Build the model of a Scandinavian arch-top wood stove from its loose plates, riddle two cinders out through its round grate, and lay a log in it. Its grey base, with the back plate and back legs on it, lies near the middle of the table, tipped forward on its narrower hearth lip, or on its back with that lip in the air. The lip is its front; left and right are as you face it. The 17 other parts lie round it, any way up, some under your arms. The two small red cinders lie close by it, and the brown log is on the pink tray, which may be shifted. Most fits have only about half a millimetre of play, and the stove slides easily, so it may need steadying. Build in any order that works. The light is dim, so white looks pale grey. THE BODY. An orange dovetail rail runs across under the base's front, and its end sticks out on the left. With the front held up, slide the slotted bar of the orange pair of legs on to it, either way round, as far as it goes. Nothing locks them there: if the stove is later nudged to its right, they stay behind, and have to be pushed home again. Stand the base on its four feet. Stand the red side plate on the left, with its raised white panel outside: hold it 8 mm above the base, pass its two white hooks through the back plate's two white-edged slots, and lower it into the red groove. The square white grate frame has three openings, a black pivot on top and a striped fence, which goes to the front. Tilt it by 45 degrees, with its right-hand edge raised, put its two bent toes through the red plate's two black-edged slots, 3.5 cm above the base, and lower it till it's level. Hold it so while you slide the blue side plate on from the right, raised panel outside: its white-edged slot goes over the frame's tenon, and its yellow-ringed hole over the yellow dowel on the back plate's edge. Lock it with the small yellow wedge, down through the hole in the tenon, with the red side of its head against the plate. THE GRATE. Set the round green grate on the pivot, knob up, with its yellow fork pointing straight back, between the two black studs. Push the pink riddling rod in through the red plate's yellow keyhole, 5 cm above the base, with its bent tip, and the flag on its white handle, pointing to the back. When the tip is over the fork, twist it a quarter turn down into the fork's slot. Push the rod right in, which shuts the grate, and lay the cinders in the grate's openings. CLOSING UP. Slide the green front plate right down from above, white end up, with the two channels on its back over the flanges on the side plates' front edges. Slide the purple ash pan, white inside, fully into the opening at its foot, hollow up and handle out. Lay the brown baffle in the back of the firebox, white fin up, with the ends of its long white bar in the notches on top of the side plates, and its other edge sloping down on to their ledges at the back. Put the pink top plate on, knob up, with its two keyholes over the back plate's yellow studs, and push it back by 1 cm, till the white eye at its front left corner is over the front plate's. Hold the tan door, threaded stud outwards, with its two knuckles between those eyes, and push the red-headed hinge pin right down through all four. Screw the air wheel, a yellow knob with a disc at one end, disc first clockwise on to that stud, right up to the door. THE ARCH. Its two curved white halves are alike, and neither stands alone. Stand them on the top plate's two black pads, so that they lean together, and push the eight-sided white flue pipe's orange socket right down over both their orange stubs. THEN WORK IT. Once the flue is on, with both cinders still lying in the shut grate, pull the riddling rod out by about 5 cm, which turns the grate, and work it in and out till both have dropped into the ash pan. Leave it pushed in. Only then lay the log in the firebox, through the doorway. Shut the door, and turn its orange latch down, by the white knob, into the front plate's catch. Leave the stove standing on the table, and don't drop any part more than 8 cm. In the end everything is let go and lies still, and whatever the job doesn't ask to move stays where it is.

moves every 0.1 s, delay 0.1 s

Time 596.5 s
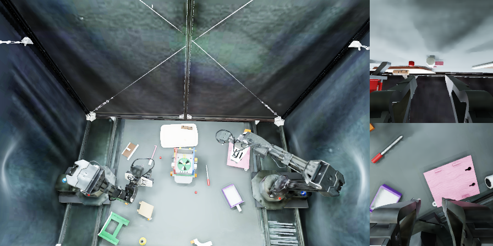C564 R571779338498600499448498415031 L453809336529547583405503531041

L500500499504498502500
hold
hold
hold
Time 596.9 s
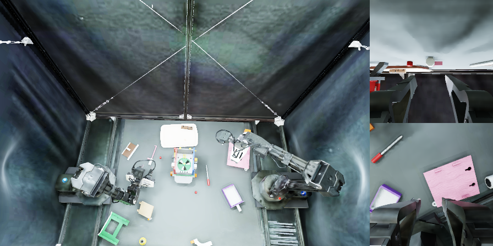C564 R571779338498600499448498415031 L453810336525545586404500528041

hold
hold
hold
hold
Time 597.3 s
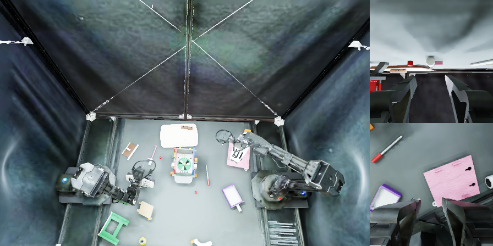C564 R571779338498600499448498415031 L453809335526544586404500529041

hold
L501507505
L501514510
L501512509500499499500
L500511512
L502510511
